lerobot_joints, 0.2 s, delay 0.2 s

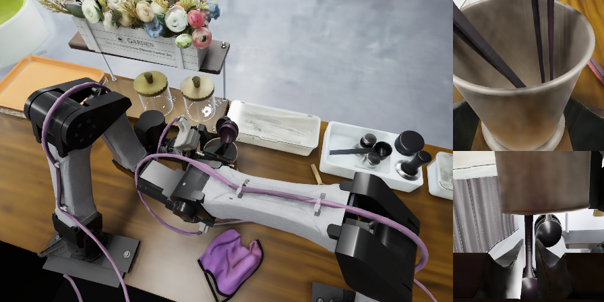R joints 77 112 86 -54 54 -97, 242 40 168, 81 -8 -57, 15 99 7, 12. L joints -19 116 26 78 71 12, 253 59 52, 0 -100 -6, -100 0 -1, 84. Camera -74 -32 694, 51 11 -85, 22 -98 0
{"right_j1.pos": 77.1, "right_j2.pos": 112.3, "right_j3.pos": 86.2, "right_j4.pos": -54.1, "right_j5.pos": 54.5, "right_j6.pos": -97.3, "right_grip.pos": 13, "left_j1.pos": -18.7, "left_j2.pos": 115.8, "left_j3.pos": 25.6, "left_j4.pos": 78.4, "left_j5.pos": 71.0, "left_j6.pos": 11.8, "left_grip.pos": 97}

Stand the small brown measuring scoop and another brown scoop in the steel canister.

{"right_j1.pos": 77.9, "right_j2.pos": 115.3, "right_j3.pos": 83.1, "right_j4.pos": -51.4, "right_j5.pos": 56.4, "right_j6.pos": -97.1, "right_grip.pos": 0, "left_j1.pos": -18.6, "left_j2.pos": 115.3, "left_j3.pos": 25.7, "left_j4.pos": 76.3, "left_j5.pos": 71.0, "left_j6.pos": 11.6, "left_grip.pos": 76}
